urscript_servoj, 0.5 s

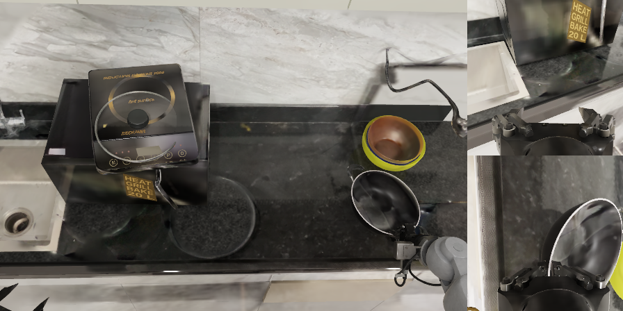R joints -34 -16 -10 99 13 2 -43, 468 -537 71, 54 2 -84, 84 -1 54, 8. L joints 136 -50 -110 -123 -55 31 48, 304 437 117, 75 -32 -58, -40 -92 -1, 88. Camera 3 -1 1250, 53 -6 -85, -3 -100 5
servoj([-0.5979, -0.2799, -0.1676, 1.7298, 0.2268, 0.0309, -0.7531]) # right
rq_move(233) # right
servoj([2.3650, -0.8686, -1.9140, -2.1544, -0.9584, 0.5455, 0.8370]) # left
rq_move(0) # left

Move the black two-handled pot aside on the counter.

servoj([-0.6098, -0.2698, -0.1906, 1.7285, 0.2249, 0.0356, -0.7349]) # right
rq_move(123) # right
